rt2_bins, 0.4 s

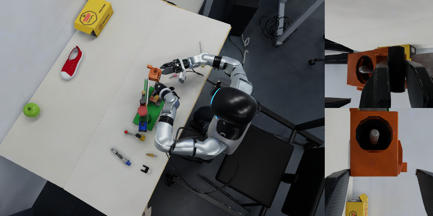R 365 -120 140, 72 70 -1, 1 -1 100, 58. L 351 -40 132, 68 -41 -61, 49 87 -4, 14. Camera 156 274 1159, 11 -21 -97, -88 -47 0

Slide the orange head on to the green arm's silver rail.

0 135 133 128 127 128 127 67 128 128 128 128 128 128 255
